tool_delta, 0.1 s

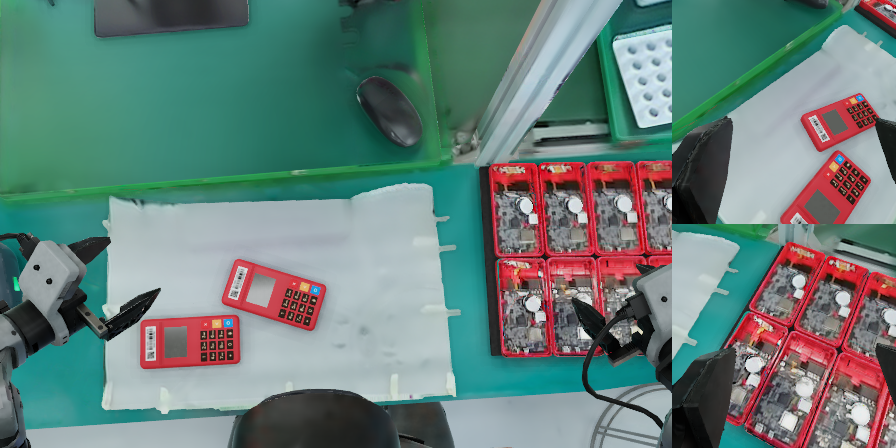R 309 794 109, -35 66 67, 89 1 45, 79. L -227 762 126, 64 50 58, 73 -14 -67, 80. Camera 939, 0 97 23, 100 0 0

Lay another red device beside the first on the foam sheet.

R500500500500500500501 L500512537485495513500
